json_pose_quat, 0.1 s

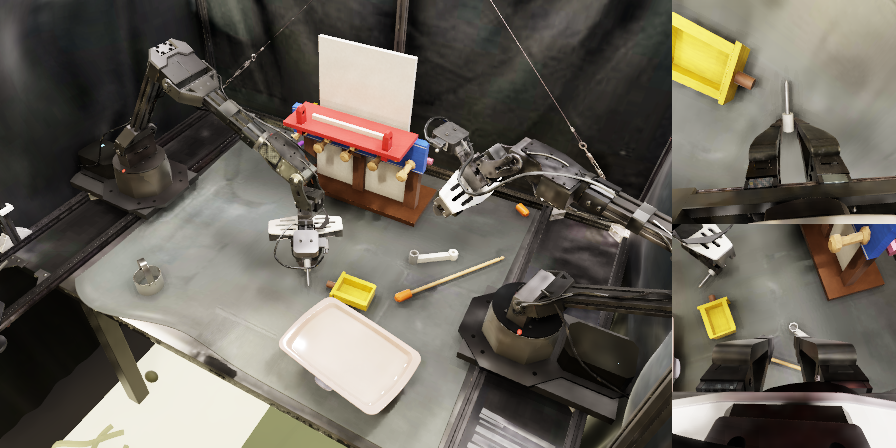R 65 -266 214, 18 54 -82, 96 -29 2, 18. L -29 -23 22, -13 -7 -99, -57 82 2, 13. Camera -682 -461 855, 64 36 -68, 49 -87 0
{"right": {"position": [0.065, -0.266, 0.214], "rotation": [0.171, -0.763, -0.571, -0.248], "gripper": 0.018}, "left": {"position": [-0.029, -0.023, 0.022], "rotation": [0.071, 0.300, -0.951, 0.013], "gripper": 0.013}}

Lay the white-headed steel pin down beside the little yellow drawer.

{"right": {"rotation": [0.171, -0.763, -0.572, -0.249], "gripper": 0.020}, "left": {"position": [-0.035, -0.029, 0.026], "rotation": [0.079, 0.295, -0.952, 0.023], "gripper": 0.000}}
